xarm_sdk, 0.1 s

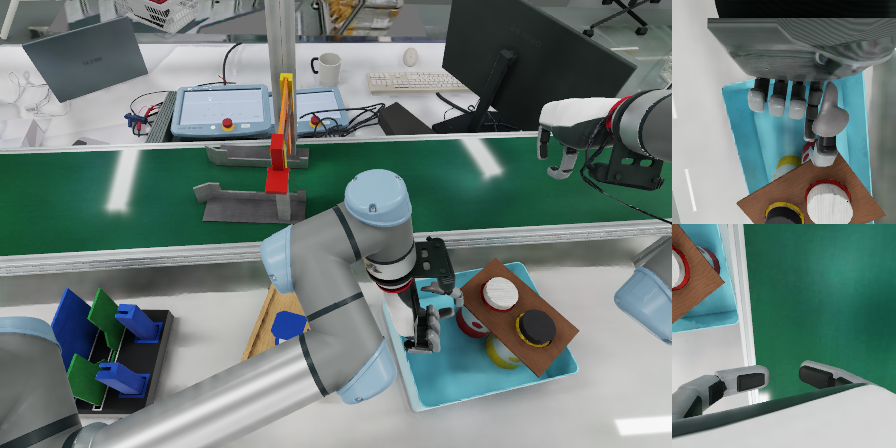R 654 -418 322, 1 1 -100, 100 3 1, 23, tips -26 100 206, -24 140 209, -33 93 138, -54 91 136, -77 93 132. L 448 -253 152, 8 -95 -28, -10 28 -96, 16, tips 4 112 194, 7 146 196, 21 107 130, 41 110 127, 63 116 119. Camera 182 11 825, 56 -6 -83, -4 -100 5
right.set_servo_cartesian([653.8, -418.4, 321.7, 179.5, -0.3, 91.9])
right.set_gripper_position(182)
right.move_thumb(-26.3, 99.8, 205.6)
right.move_index(-24.2, 140.5, 209.2)
right.move_middle(-33.3, 93.0, 137.8)
right.move_ring(-54.1, 90.8, 136.1)
right.move_little(-76.9, 93.2, 131.9)
left.set_servo_cartesian([447.6, -253.3, 151.7, -106.6, -4.4, -173.7])
left.set_gripper_position(127)
left.move_thumb(4.3, 112.3, 193.6)
left.move_index(7.3, 145.8, 196.4)
left.move_middle(20.7, 106.6, 130.4)
left.move_ring(41.3, 109.5, 126.7)
left.move_little(62.7, 115.6, 119.1)

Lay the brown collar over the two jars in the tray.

right.set_servo_cartesian([653.7, -418.3, 321.6, 179.5, -0.3, 91.8])
right.set_gripper_position(223)
right.move_thumb(-26.2, 99.9, 205.5)
right.move_index(-24.0, 139.7, 208.9)
right.move_middle(-33.3, 93.0, 137.9)
right.move_ring(-54.1, 90.8, 136.3)
left.set_servo_cartesian([445.1, -243.9, 170.2, -107.3, -4.7, -174.0])
left.set_gripper_position(184)
left.move_thumb(4.3, 112.4, 193.6)
left.move_index(7.3, 145.6, 196.3)
left.move_middle(20.7, 106.6, 130.2)
left.move_ring(41.2, 109.5, 126.6)
left.move_little(62.6, 115.6, 118.9)
